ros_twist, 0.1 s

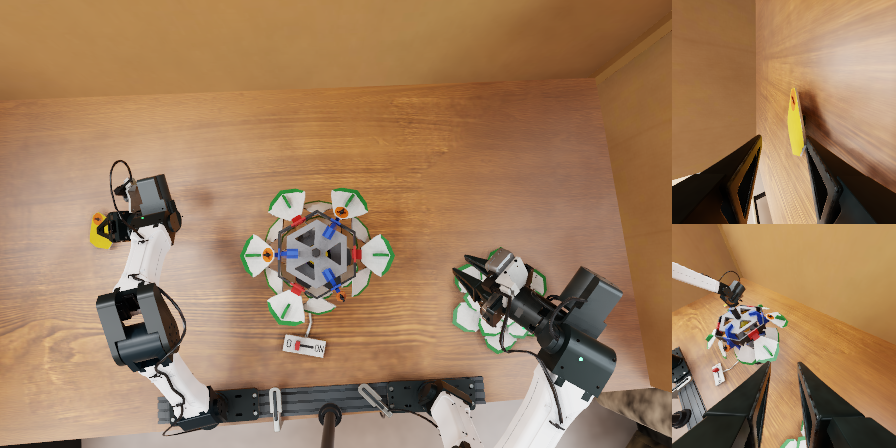R 285 -260 335, 60 63 -49, 68 -73 -11, 27. L 412 479 48, -2 90 -44, 12 -43 -89, 45. Camera 271 -28 1115, 12 -2 -99, -4 -100 1

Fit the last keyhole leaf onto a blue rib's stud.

right_twist: {linear: {x: 0.000, y: 0.000, z: 0.000}, angular: {x: 0.00, y: 0.00, z: 0.00}}
right_gripper: {position: 0.026}
left_twist: {linear: {x: 0.000, y: 0.000, z: 0.000}, angular: {x: 0.00, y: 0.00, z: 0.00}}
left_gripper: {position: 0.045}
